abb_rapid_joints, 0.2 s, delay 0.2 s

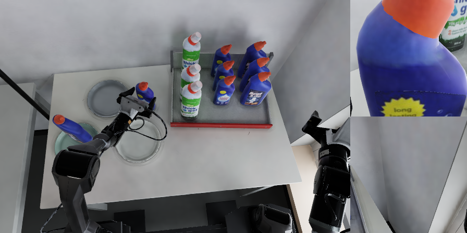R joints -24 48 -56 -12 41 12, 229 -431 345, 76 -46 -46, -52 -86 0, 93. L joints -16 115 -54 24 -53 -14, 481 102 107, 83 -52 -22, -53 -85 0, 93. Camera 18 12 974, 39 -3 -92, -8 -100 0
T_ROB_R: MoveAbsJ [-24.5,48.2,-55.5,-12.3,40.6,11.9], vmax, fine, tool0;
T_ROB_R: g_MoveTo 93.0;
T_ROB_L: MoveAbsJ [-16.1,115.4,-53.5,23.7,-52.6,-14.0], vmax, fine, tool0;
T_ROB_L: g_MoveTo 92.5;

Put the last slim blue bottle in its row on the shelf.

T_ROB_R: g_MoveTo 93.6;
T_ROB_L: MoveAbsJ [-16.8,115.5,-55.4,23.6,-51.5,-14.7], vmax, fine, tool0;
T_ROB_L: g_MoveTo 93.8;
